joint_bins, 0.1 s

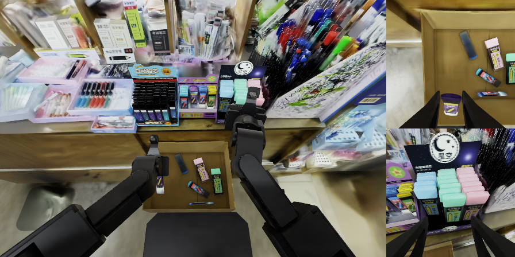R joints -3 5 32 -102 5 -42 40, 549 -133 443, 90 -17 -41, -18 -98 1, 57. L joints 3 -21 -45 91 28 42 -57, 423 157 240, 30 0 -95, 1 -100 0, 29. Torso joints 0. Base. Camera 218 25 882, 50 0 -86, 0 -100 0

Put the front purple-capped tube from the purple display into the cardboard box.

127 128 128 130 128 128 127 148 129 128 128 124 130 127 128 60 128 128 128 128
